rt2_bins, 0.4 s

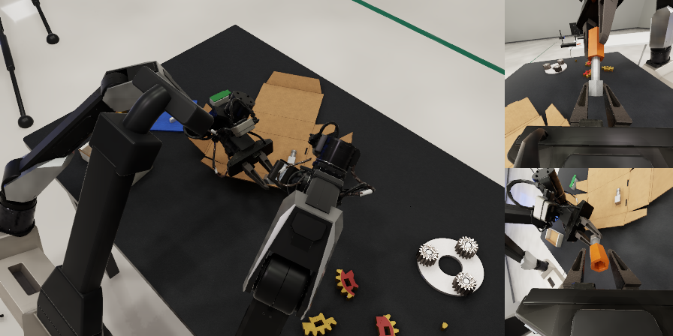R 380 -103 190, 29 72 -63, 46 -68 -57, 41. L 391 -53 136, -15 -99 -3, -98 15 -9, 22. Camera -106 -516 964, 45 47 -76, 72 -69 0

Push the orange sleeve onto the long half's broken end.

0 118 104 148 128 128 128 145 128 128 128 128 128 128 255
